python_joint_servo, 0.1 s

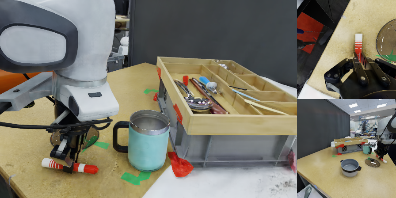R joints -23 24 16 -150 -1 165 38, 384 -11 16, -12 12 -99, 73 69 0, 16. Camera 276 -358 344, 61 67 -43, 76 -64 8
arm.servo_j([-0.396, 0.416, 0.280, -2.610, -0.016, 2.875, 0.670])
arm.gripper.move(0.016)

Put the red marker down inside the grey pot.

arm.servo_j([-0.400, 0.407, 0.284, -2.617, -0.013, 2.873, 0.668])
arm.gripper.move(0.000)
